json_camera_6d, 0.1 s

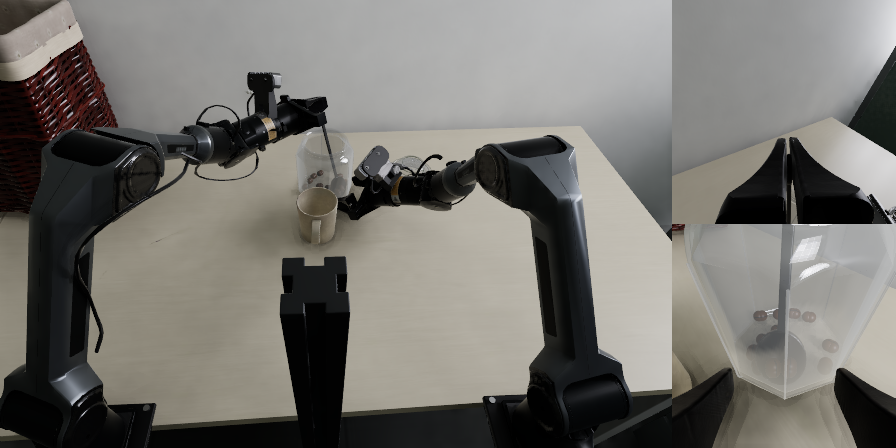R 26 -71 895, -74 -6 67, 55 -62 56, 79. L -32 -234 793, 69 -49 53, 69 25 -68, 3. Camera 651, 2 -66 -75
{"right": {"position": [0.026, -0.071, 0.895], "rotation": [-0.385, -0.782, -0.490, 0.553, -0.620, 0.556], "gripper": 0.079}, "left": {"position": [-0.032, -0.234, 0.793], "rotation": [-0.203, -0.835, -0.511, 0.690, 0.248, -0.680], "gripper": 0.003}}

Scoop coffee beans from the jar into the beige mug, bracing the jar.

{"right": {"position": [0.026, -0.071, 0.895], "rotation": [-0.384, -0.783, -0.489, 0.554, -0.620, 0.556], "gripper": 0.080}, "left": {"position": [-0.051, -0.242, 0.806], "rotation": [-0.308, -0.865, -0.395, 0.662, 0.103, -0.742], "gripper": 0.000}}
